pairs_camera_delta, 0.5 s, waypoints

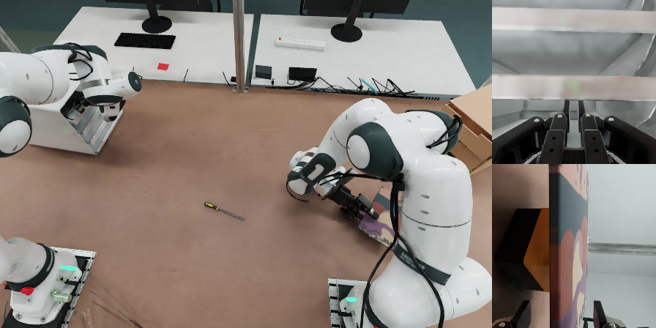R 452 199 963, 76 62 -18, 14 -43 -89, 60. L -685 -244 1064, -88 10 46, -17 84 -52, 12. Camera 989, 0 -54 -84

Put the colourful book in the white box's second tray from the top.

R: position x=+0 y=-2 z=+0 rotation rx=+0.0 ry=+0.1 rz=+0.0 grip=-4 | L: position x=-5 y=+6 z=+9 rotation rx=-1.5 ry=+2.5 rz=+0.3 grip=+1
